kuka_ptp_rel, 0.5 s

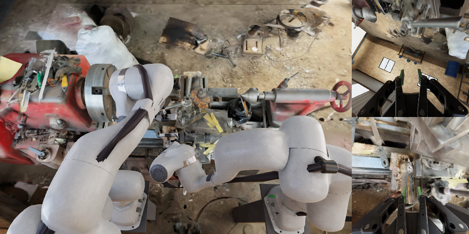R joints 76 24 3 -117 -46 128 107, 220 149 91, 53 -15 -83, 4 -98 21, 34. L joints 1 -42 -17 -140 146 202 -2, 400 172 441, 82 -30 -49, 8 91 -41, 44. Camera -117 126 1129, 45 3 -89, 3 -100 -2

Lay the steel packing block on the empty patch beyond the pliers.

R: PTP_REL {A1 -0.07, A2 1.36, A3 -0.52, A4 0.34, A5 -0.68, A6 1.03, A7 0.52}
R: GRIP(34.3)
L: GRIP(43.5)
